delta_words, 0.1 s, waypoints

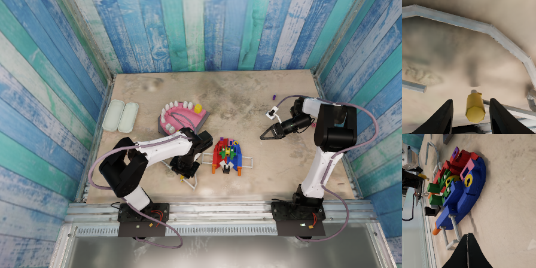R 252 848 473, -85 49 -16, 36 79 50, 0. L -95 876 317, -20 97 -13, 88 12 -46, 34. Camera 924, -2 86 50, 100 2 0

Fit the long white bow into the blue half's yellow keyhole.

R ccw 1 L right 3 down 3 tipaway 1 close 1
